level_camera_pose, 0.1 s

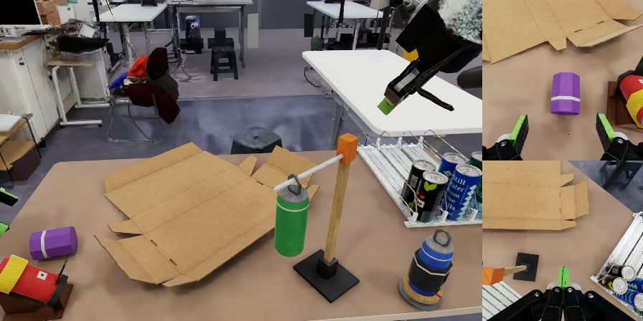R 248 218 542, -25 85 47, 74 -14 65, 0. L -462 450 528, 64 74 22, 33 1 -95, 84. Camera 564, 0 52 86, 100 0 0
R562554386475585547574486565000 L385612382564574522533501405084

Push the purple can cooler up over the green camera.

R561553381475585546576488564000 L384615382565573521530500405084
